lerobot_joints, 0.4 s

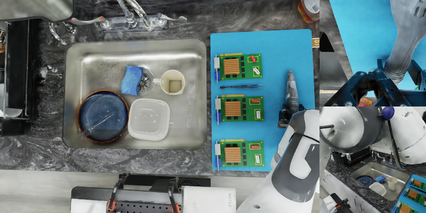R joints -46 34 -4 -105 63 148 -103, 508 -500 24, 57 2 -82, -3 100 0, 44. Camera 444 -185 865, 8 13 -99, 2 -99 -13
{"j1.pos": -45.7, "j2.pos": 33.9, "j3.pos": -3.5, "j4.pos": -105.5, "j5.pos": 62.8, "j6.pos": 147.8, "j7.pos": -103.5, "grip.pos": 50}

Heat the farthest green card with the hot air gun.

{"j1.pos": -45.8, "j2.pos": 33.3, "j3.pos": -3.5, "j4.pos": -106.2, "j5.pos": 63.0, "j6.pos": 147.8, "j7.pos": -103.8, "grip.pos": 0}
